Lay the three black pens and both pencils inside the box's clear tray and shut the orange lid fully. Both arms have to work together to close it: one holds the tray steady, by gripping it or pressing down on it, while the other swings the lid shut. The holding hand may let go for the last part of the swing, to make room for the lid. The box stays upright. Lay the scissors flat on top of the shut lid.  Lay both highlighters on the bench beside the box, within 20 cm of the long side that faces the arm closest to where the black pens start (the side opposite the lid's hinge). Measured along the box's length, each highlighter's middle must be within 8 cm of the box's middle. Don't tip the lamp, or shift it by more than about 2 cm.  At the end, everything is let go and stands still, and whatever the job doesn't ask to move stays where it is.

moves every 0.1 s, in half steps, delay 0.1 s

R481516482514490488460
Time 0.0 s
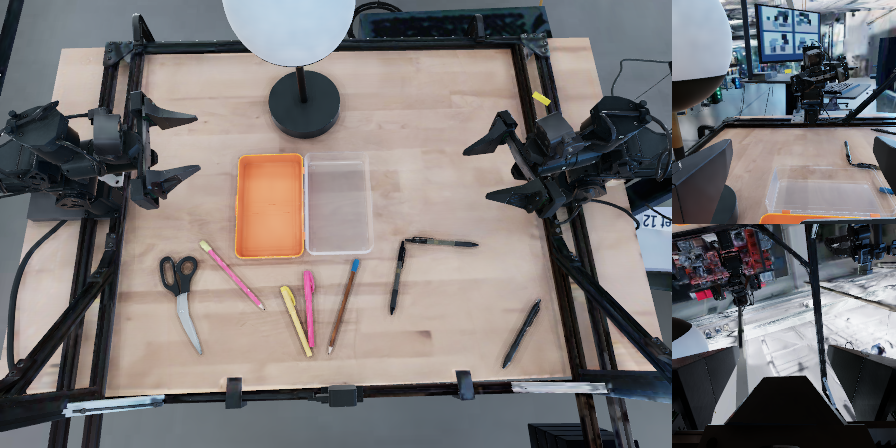C572 R554653313404497471529478407074 L452650327598488515516502401081

R459534464527480475460
R442546447540470467461
R433556438546466462480
R430560436549464458492
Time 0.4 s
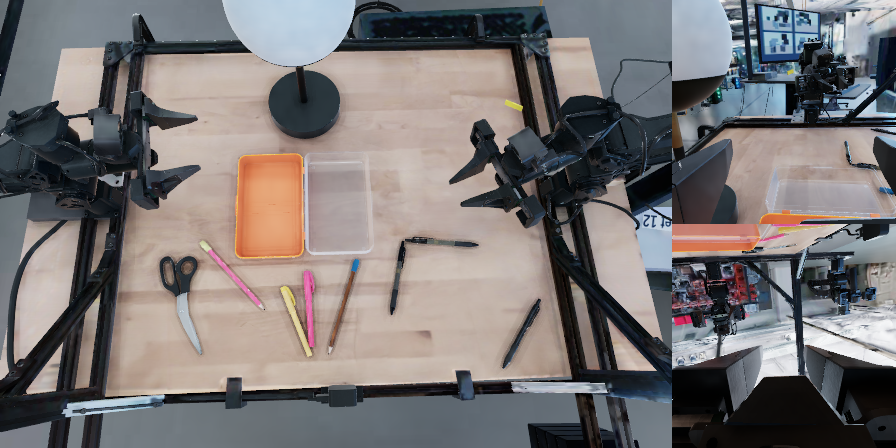C572 R545661304413524457542493410030 L452650327598488515516502401081

R430562439549464458500
R432562440549464458500
R432560437549464458500
R433560438549464458500
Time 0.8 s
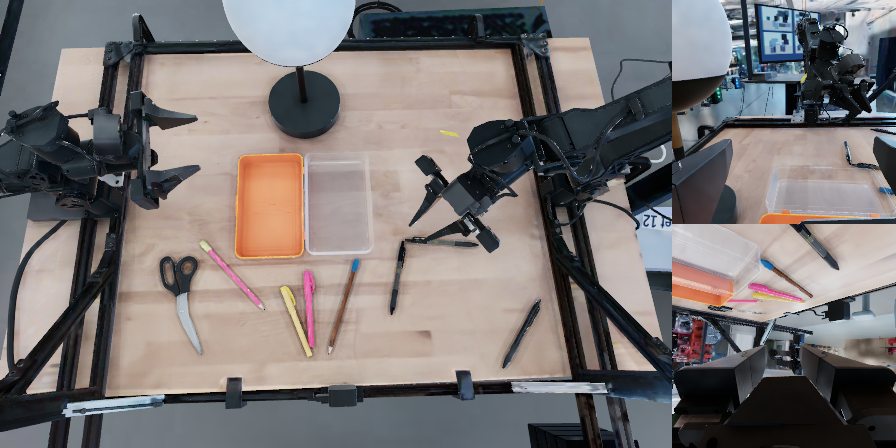C572 R532674292438563453564506424029 L452650327598488515516502401081

R431562442550464457500
R432560440550464457500
R434560441549464458500
R435560442549464458500
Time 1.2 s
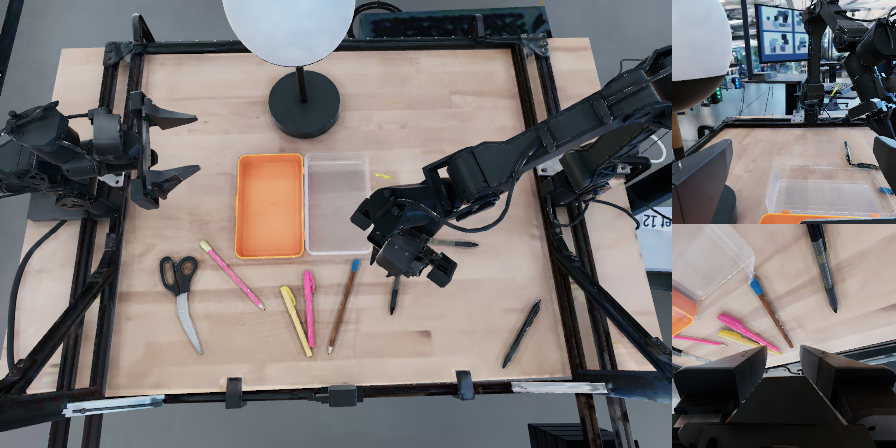C572 R518687280472590468583507445029 L452650327598488515516502401081

R434558444549464458500
R445546454540470467500
R459540464532476471500
R478522482516488484500
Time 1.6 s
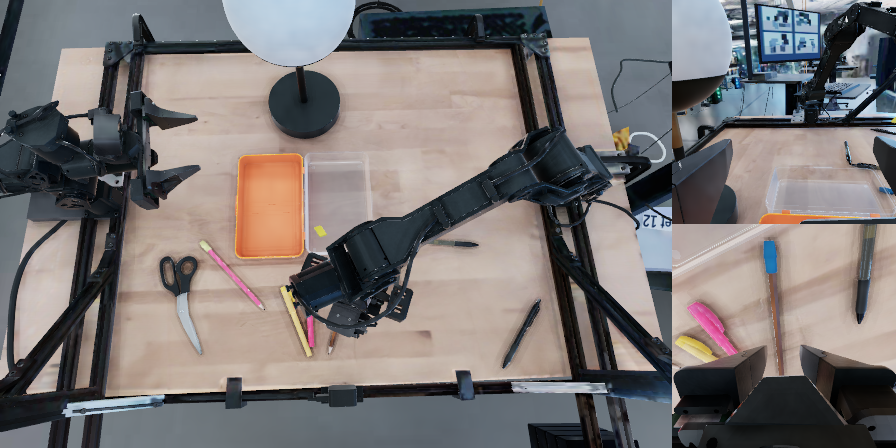C572 R507697270501600494594497466029 L452650327598488515516502401081

R493508495505496496500
hold
hold
hold
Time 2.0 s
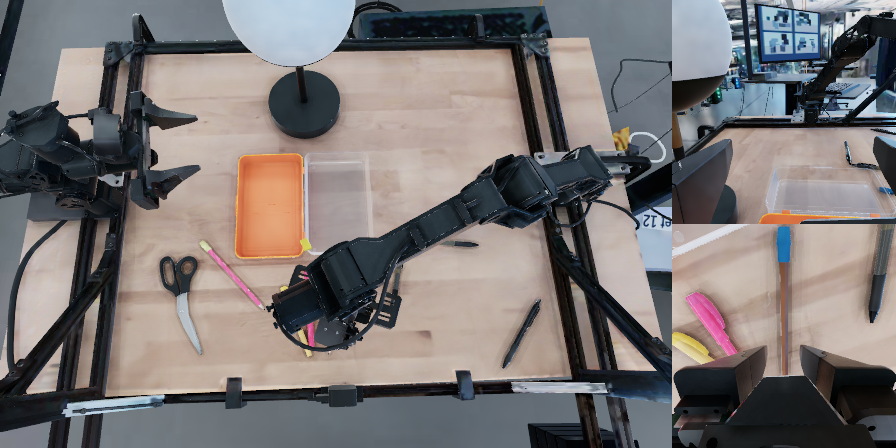C572 R506698270502600495594497467029 L452650327598488515516502401081

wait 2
R501504498
R503508500
R504508501
R504508501
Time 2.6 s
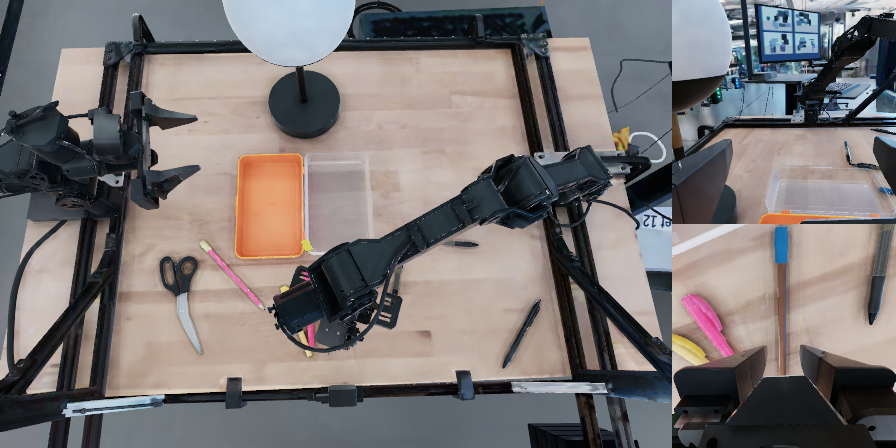C572 R507699270502600495594496467029 L452650327598488515516502401081

R503508500
R503510500501500498500
R503508500
R503510500
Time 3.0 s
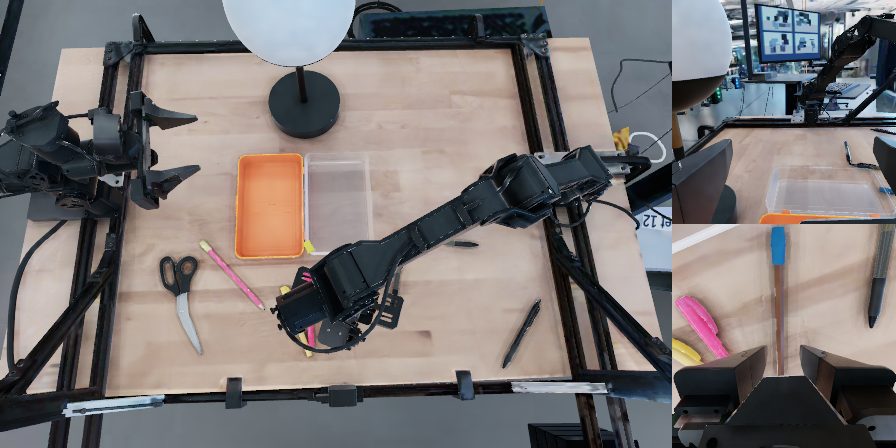C572 R508701270502600495594496467029 L452650327598488515516502401081

R503510500
R500510500
R500510500
R500510500
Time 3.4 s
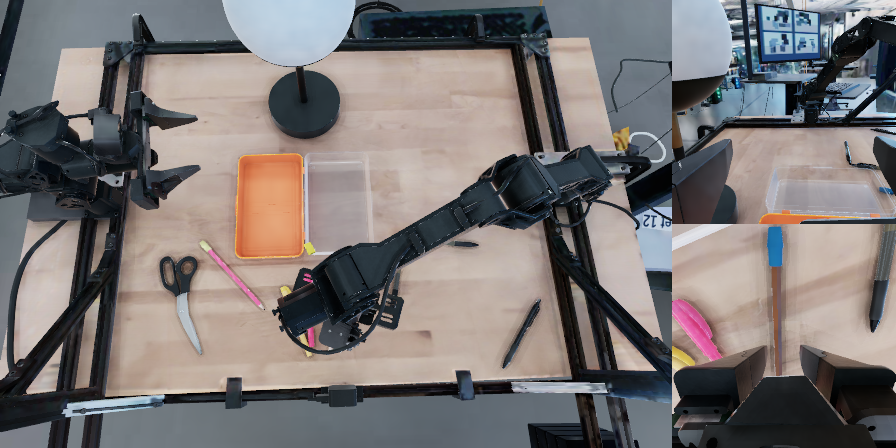C572 R508703270503600495594496467029 L452650327598488515516502401081

R500510500
R500510500
R500508500
R500508500
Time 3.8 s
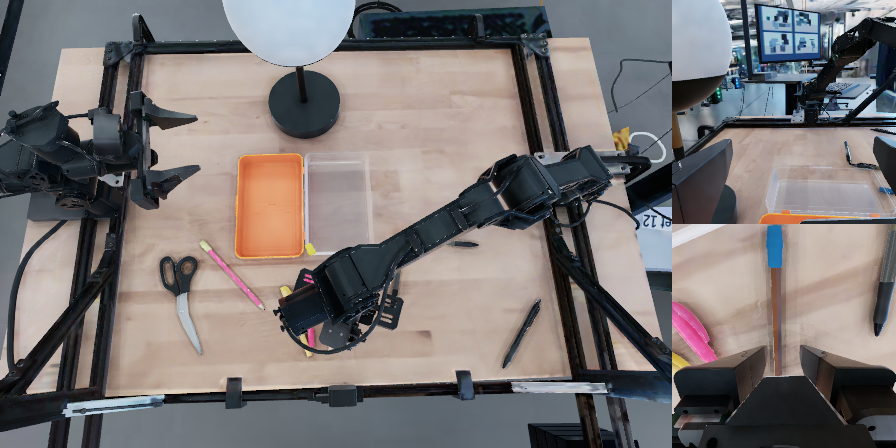C572 R508704270502600495594496467029 L452650327598488515516502401081

R500508500
R500510500
R500510500
R500510500
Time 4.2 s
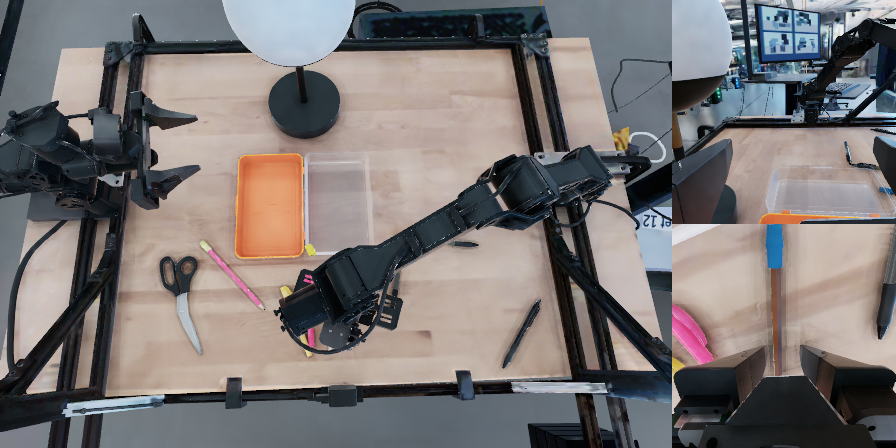C572 R508706270502600495594496467029 L452650327598488515516502401081

R500512500
R500512500
R500500500
R500500500
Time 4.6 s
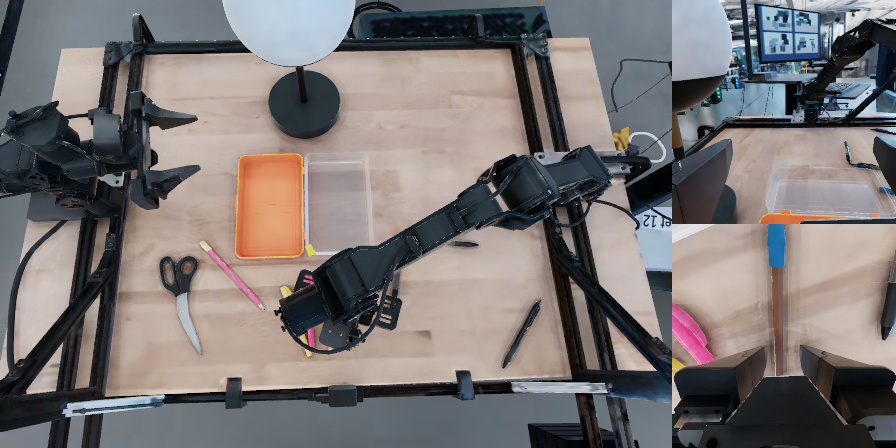C572 R508706270502600495594497467029 L452650327598488515516502401081

hold
hold
R500502500499500502471
R500502500499500502471
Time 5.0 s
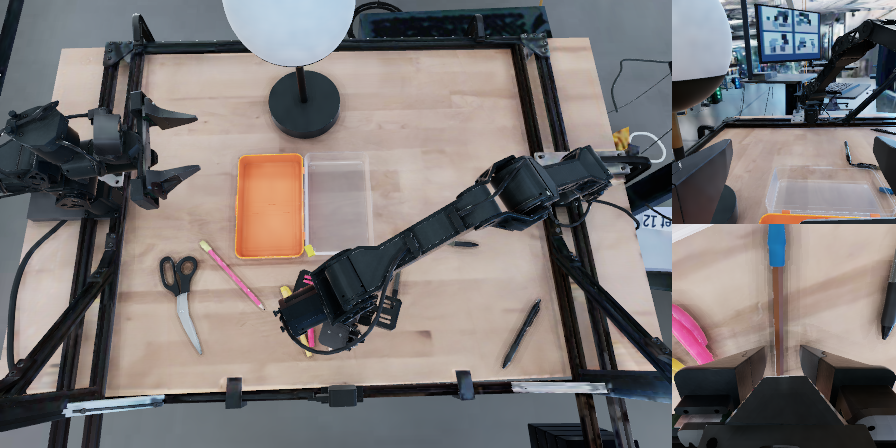C572 R507706270501600495594497467016 L452650327598488515516502401081

R502504501500500500484
R503502500501500498494
R501500498500500500494
R500500500500500500494
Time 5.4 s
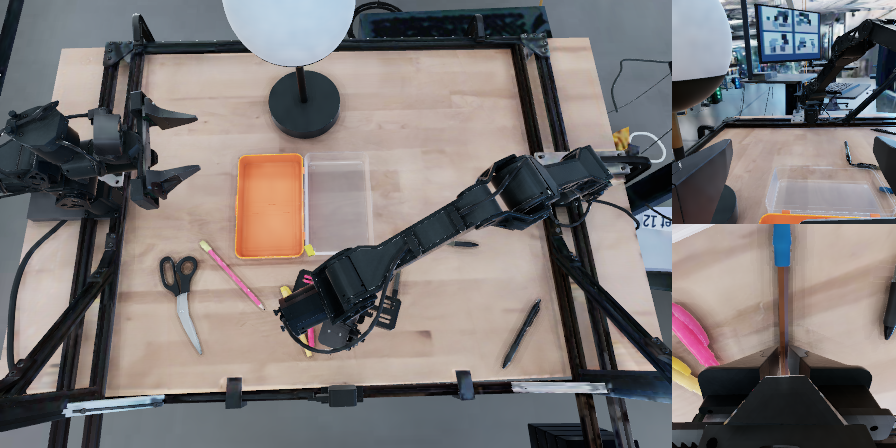C572 R508706270501600495594497467007 L452650327598488515516502401081

hold
hold
R500464500497500505494 L502522480507510522460
R498428499496500509494 L503544461515518545460
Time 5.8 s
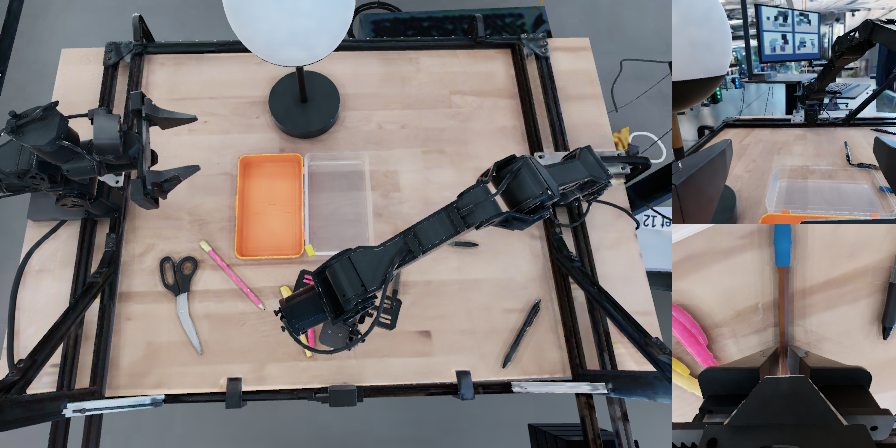C572 R508705270502600495594497467007 L452651326599491513514503401069

R497396500494500513494 L504558446519524560460
R496380502492500514494 L504564442521526564476
R494418533496490509494 L504564442521526564488
R493456566500482503494 L503566443523528565500
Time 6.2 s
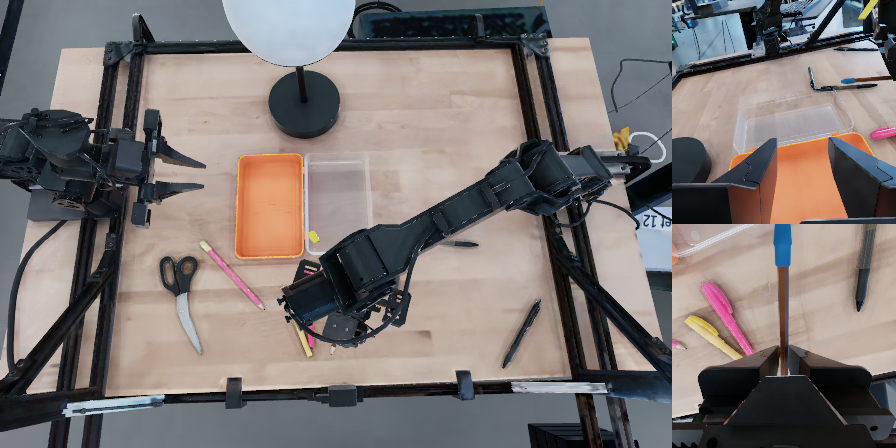C572 R507685271493599490595503468007 L452666313594535497490518402026

R490494608504466498494 L503564443522528567500
R489510631505456493494 L502564445522528567500
R487514640505452493494 L501564442522526567500
R489514641506452495494 L500564444522526567500
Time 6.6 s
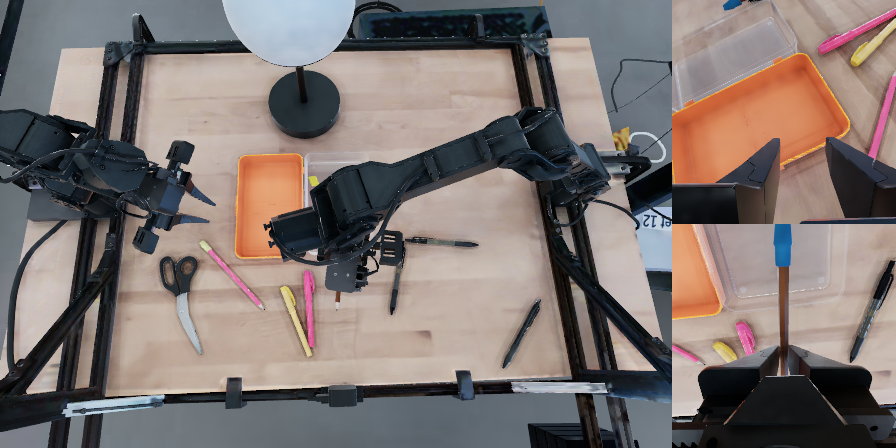C572 R505687297500600492600500496007 L450681302565575490461521410026

R491518631506454495494 L500562441522528567500
R489518620505458496494 L500562444520528565500
R492540577502474497494 L500564444520528565500
R495562538500490500494 L500564448522526567500
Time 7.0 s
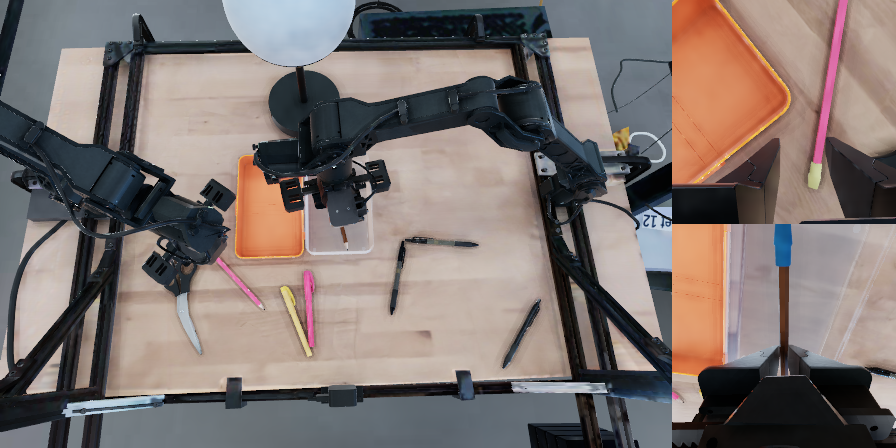C572 R503694320506600494597496524007 L448695291516599496436507424026

R498570510 L500562466515518542500
R498566503 L499560480506508519500
R497536500500500500514 L500536493
R499512502500500500511 L500512497
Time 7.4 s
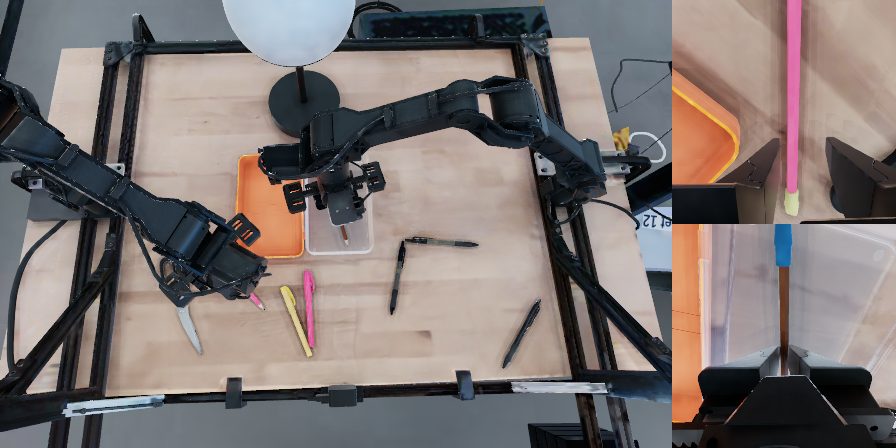C572 R503705321506600494597496523012 L448704287502600499430501428026

R497498500500500503508
R499496502
R499494502
R499494502
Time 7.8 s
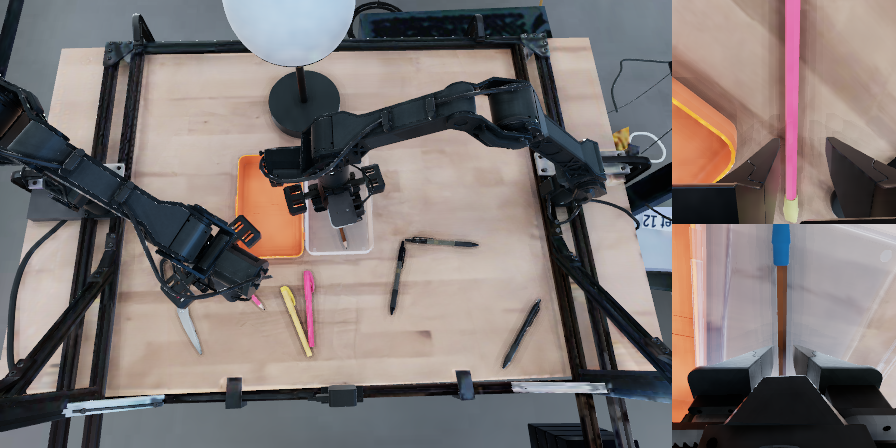C572 R503705321505600494597496523016 L448704287502600500430501428026

hold
hold
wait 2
R501466498500506497500
R501434498501514496500
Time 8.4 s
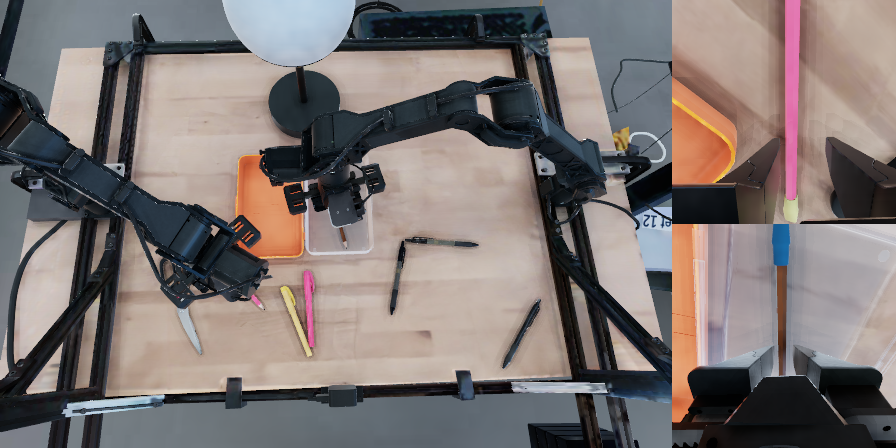C572 R503703321504600494597497523016 L447704287502600500430501428026

R519420484501520496515
R538424470501522496515
R571462445501524496509
R595496427501526496500
